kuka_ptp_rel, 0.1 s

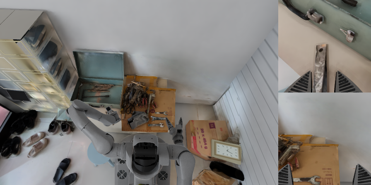R joints -127 5 8 -164 6 -16 7, 346 -259 175, 94 0 -34, 0 -100 -1, 119. L joints -72 50 169 -145 -148 -50 54, 419 328 33, 41 29 -86, 58 -81 0, 44. Camera -188 28 1411, 54 1 -84, 3 -100 0

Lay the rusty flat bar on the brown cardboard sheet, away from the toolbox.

L: PTP_REL {A1 0.02, A2 -1.06, A3 0.54, A4 0.34, A5 -1.26, A6 -0.44, A7 -1.58}
L: GRIP(45.2)
